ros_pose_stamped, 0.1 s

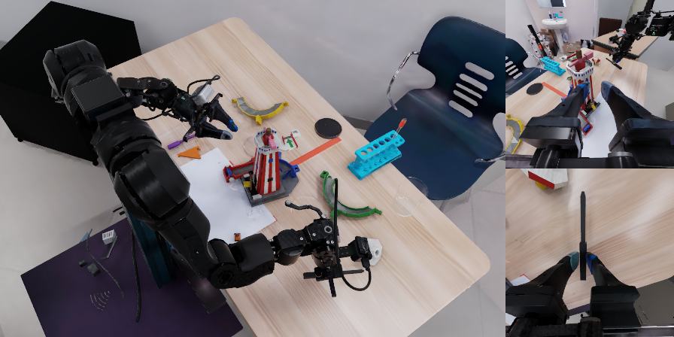R 296 -330 62, 19 -9 -98, -47 -88 -1, 11. L 266 31 231, 47 -86 -20, -88 -48 1, 19. Camera -98 -572 1094, 33 47 -82, 83 -56 1
right_pose: {position: {x: 0.2959, y: -0.3296, z: 0.0619}, orientation: {x: 0.964, y: -0.243, z: 0.102, w: 0.019}}
right_gripper: {position: 0.0111}
left_pose: {position: {x: 0.2663, y: 0.0315, z: 0.2310}, orientation: {x: 0.669, y: -0.394, z: 0.540, w: 0.325}}
left_gripper: {position: 0.0193}

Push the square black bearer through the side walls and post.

right_pose: {position: {x: 0.2943, y: -0.3183, z: 0.0612}, orientation: {x: 0.977, y: -0.184, z: 0.103, w: 0.013}}
right_gripper: {position: 0.0000}
left_pose: {position: {x: 0.2664, y: 0.0315, z: 0.2312}, orientation: {x: 0.669, y: -0.395, z: 0.540, w: 0.324}}
left_gripper: {position: 0.0203}
